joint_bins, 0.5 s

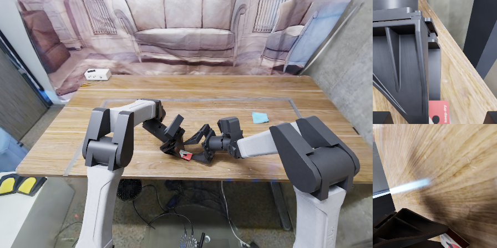R joints 19 120 61 19 -40 68, 389 29 43, 35 79 -49, -30 -40 -87, 74. L joints -11 139 108 -73 53 111, 398 64 14, -29 -76 -58, -92 39 -5, 32. Camera -14 25 626, 69 2 -73, 2 -100 -1

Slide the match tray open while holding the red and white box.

128 128 128 129 128 128 255 128 128 128 129 128 127 153
